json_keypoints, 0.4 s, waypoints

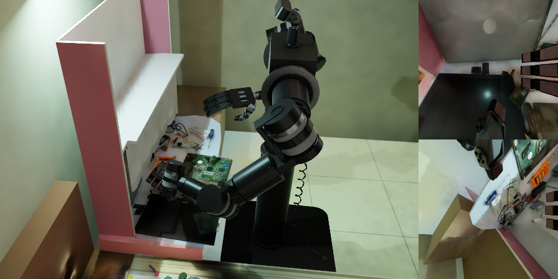R 274 -423 177, 31 67 -67, 94 -34 9, 117, tips -36 85 166, 67 209 226, 63 236 201, 63 256 169. L 542 162 58, -31 -26 -92, -84 53 14, 88, tips -28 -96 158, 3 -188 193, -3 -212 168, -3 -230 138. Camera 117 1550 1361, 12 -82 -56, -99 -14 0
{"right": {"points": [236.9, -504.1, 258.0, 209.8, -400.2, 170.9, 338.2, -446.4, 183.8], "thumb": [-35.8, 85.4, 166.1], "index": [67.5, 209.1, 225.8], "middle": [63.4, 236.2, 200.6], "ring": [62.9, 256.1, 169.0]}, "left": {"points": [579.2, 192.8, 168.4, 496.7, 190.6, 65.8, 587.8, 133.6, 51.1], "thumb": [-28.1, -96.1, 158.3], "index": [2.7, -187.9, 192.5], "middle": [-2.7, -212.3, 168.1], "ring": [-3.4, -230.1, 137.9]}}

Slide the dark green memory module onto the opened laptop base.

{"right": {"points": [236.9, -504.0, 258.1, 209.9, -400.2, 170.9, 338.2, -446.2, 184.0], "thumb": [-35.8, 85.5, 166.1], "index": [67.2, 209.1, 225.7], "middle": [63.0, 236.1, 200.5], "ring": [62.6, 256.0, 168.9]}, "left": {"points": [578.9, 194.1, 168.7, 496.8, 191.8, 65.9, 587.3, 135.2, 51.4], "thumb": [-27.4, -96.5, 157.8], "index": [2.1, -187.5, 192.3], "middle": [-3.1, -211.9, 167.9], "ring": [-3.8, -229.8, 137.7]}}
